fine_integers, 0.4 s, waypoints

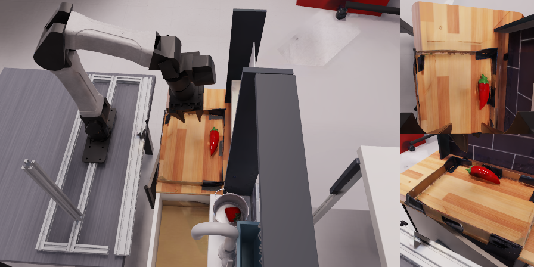R 289 -2 132, 19 21 -96, 98 0 19, 44. Camera 341 -543 934, -2 53 -85, 100 6 1
28930,-195,13225,-21701,-22128,-4415,4378

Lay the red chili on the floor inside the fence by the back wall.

done
